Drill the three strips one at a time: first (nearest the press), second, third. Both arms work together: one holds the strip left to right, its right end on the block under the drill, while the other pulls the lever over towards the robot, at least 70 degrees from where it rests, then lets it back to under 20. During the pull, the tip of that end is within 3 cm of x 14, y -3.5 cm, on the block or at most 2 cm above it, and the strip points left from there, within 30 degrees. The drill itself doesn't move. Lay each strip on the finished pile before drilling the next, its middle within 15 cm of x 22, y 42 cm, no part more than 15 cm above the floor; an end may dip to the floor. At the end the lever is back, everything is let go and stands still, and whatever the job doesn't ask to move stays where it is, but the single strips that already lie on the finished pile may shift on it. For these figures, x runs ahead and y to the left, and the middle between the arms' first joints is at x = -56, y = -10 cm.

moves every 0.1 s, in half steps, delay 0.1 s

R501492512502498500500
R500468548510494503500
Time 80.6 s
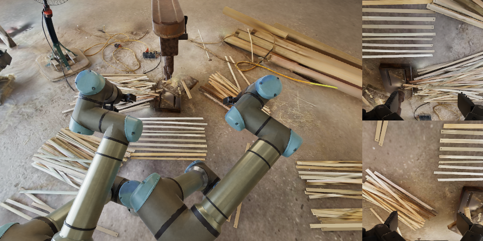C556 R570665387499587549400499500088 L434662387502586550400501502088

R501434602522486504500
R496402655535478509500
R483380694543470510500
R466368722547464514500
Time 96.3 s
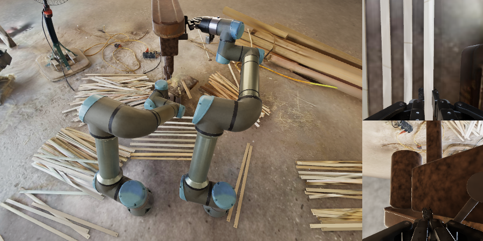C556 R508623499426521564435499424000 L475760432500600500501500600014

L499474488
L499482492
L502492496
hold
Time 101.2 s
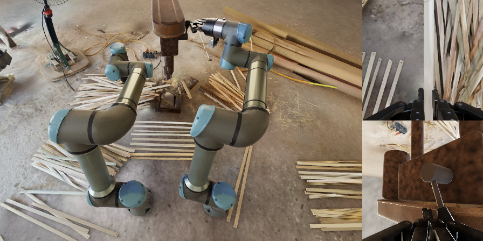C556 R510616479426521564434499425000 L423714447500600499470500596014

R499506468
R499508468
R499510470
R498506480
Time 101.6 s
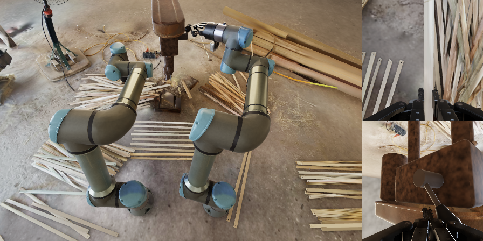C556 R510618474426521564434499425000 L423714447500600499470500596014

R499500490
R498496496
R498496496
R497490506
R495486516
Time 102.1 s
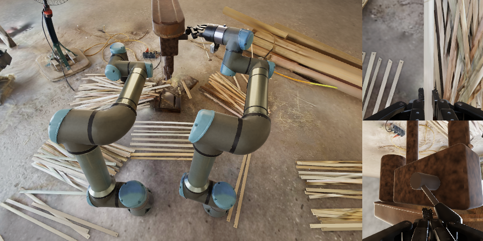C556 R510619473426521564434499424000 L423714447500600499470500596014

R494482527
R495488531
R495490531
R495494531
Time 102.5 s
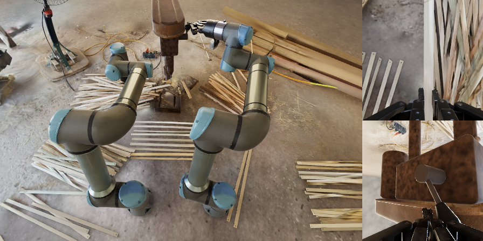C556 R510616477426521564435500424000 L423714447500600499470500596014

R495496531
R495498533
R495500533
R495502533
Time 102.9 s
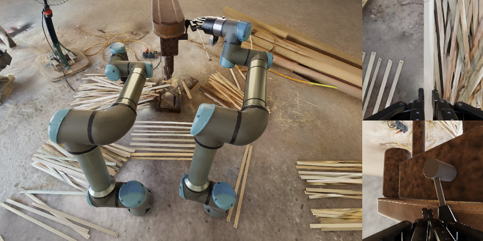C556 R509615482426521564435500424000 L423714447500600499470500596014

R495504531
R495506531
R495510531
R495510531
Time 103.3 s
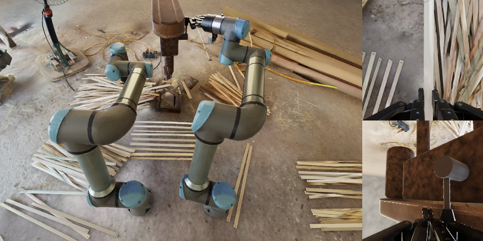C556 R509616489426521564435499424000 L423714447500600499470500596014

R496508520
R495508516
R495510516
R494510519
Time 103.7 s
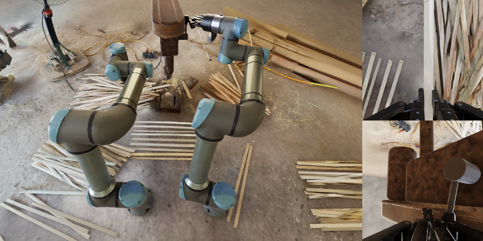C556 R508618492426521564435499424000 L423714447500600499470500596014

R495510516 L500496500500506500490
R495510514 L500492500500512500490
R495512514 L500490500502516500490
R495510512 L500490500502512500490
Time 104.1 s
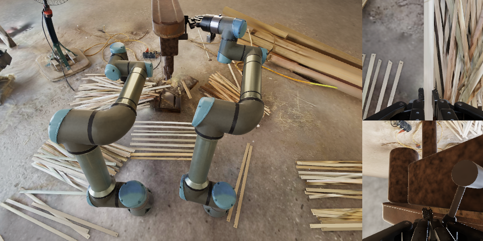C556 R508619495426521564434499424000 L423713447500600499475501597014

R497508508 L500490500502514500490
R497508508 L500492500500514500490
R497508508 L500492500500516500490
R497508508 L500492500500514500490
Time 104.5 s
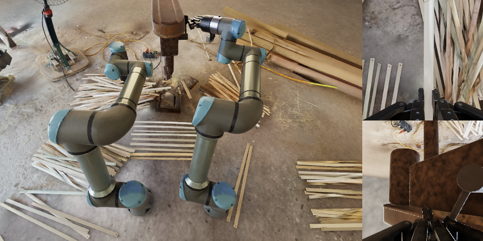C556 R508621497426521564435499424000 L423712447500600500485500599014

R497506506 L500492500500514500490
R497506506 L500492500500512500490
R496504504 L500494500500508500490
R496502502 L500494500500512500490
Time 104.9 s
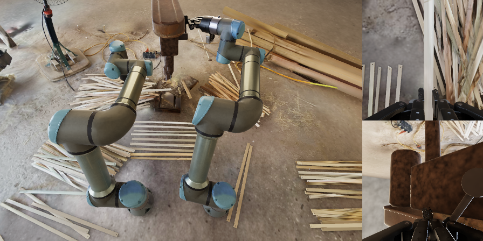C556 R508622498426521564434499424000 L423711447500600500492500600014

L500494500500516500490
L500492500500520500490
L500494500500518500490
L500494500500516500490
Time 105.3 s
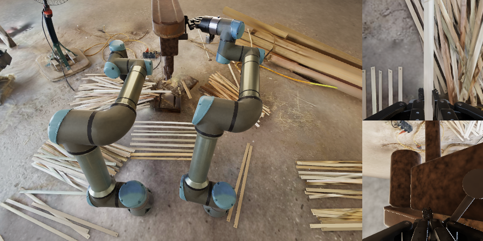C556 R508622498426521564434499424000 L423710447500600500503500600014

L500494500500516500490
L500492500500520500490
L500492500502522500490
L500494500502522500490
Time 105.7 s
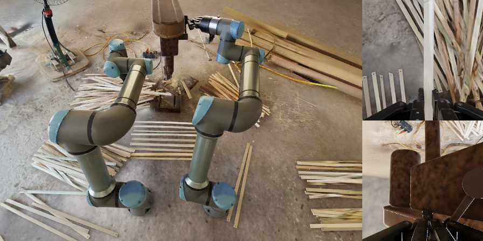C556 R507622498426521564435499424000 L423709448500600499515501599014

L500496500502514500490
L500496500500516500490
L500494500500522500490
L500492498500528500490
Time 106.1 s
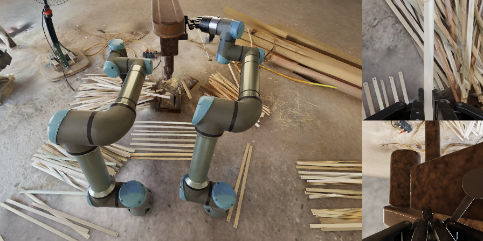C556 R507622498426521564435499424000 L423708448500600500526500597014

L500496498500518500490
L500496500500508500490
hold
hold
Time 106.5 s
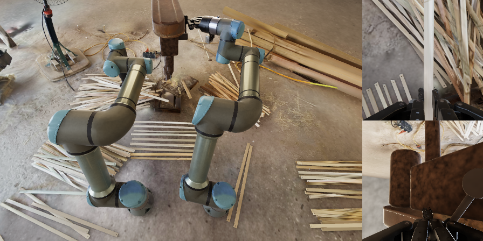C556 R507622498426521564435499424000 L423708448500600500534500594014

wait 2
L495502509
L477512532500494498490
L452526567498488496490
L422542595497482494490
